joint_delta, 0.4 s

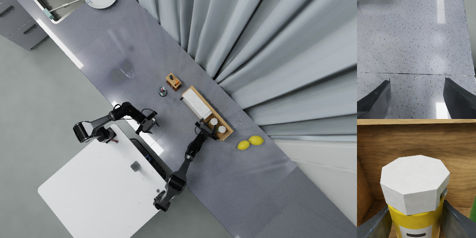R joints 19 127 -84 19 -25 -12, 588 -128 40, 96 17 -24, 18 -98 0, 44. L joints -11 85 -67 -47 67 85, 283 87 115, 10 -70 -71, -99 -12 -2, 55. Camera 358 -55 1299, 6 7 -100, 75 -66 0

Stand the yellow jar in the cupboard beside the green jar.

R502500499515502492515 L500500500500500500501
